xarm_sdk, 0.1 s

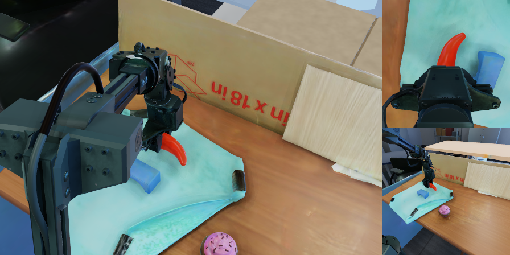R 334 131 38, 0 1 -100, -99 -14 0, 25. Camera 3 -141 569, 54 35 -76, 54 -84 0
arm.set_servo_cartesian([334.1, 130.7, 38.5, 180.0, 0.4, -81.9])
arm.set_gripper_position(424)

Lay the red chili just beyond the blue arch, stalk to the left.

arm.set_servo_cartesian([333.4, 134.1, 30.4, 179.9, 0.4, -82.9])
arm.set_gripper_position(252)
